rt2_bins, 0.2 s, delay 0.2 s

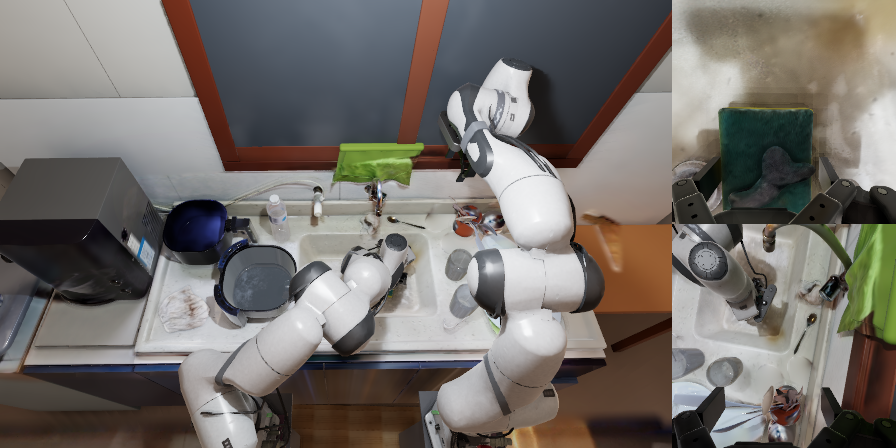R 626 -310 399, -3 16 -99, 99 17 0, 88. L 489 -149 -96, 7 -2 -100, -28 -96 0, 88. Camera -124 42 1277, 54 0 -84, -1 -100 0

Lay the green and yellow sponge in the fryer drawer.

0 128 128 128 128 128 128 1 128 128 128 128 127 128 154
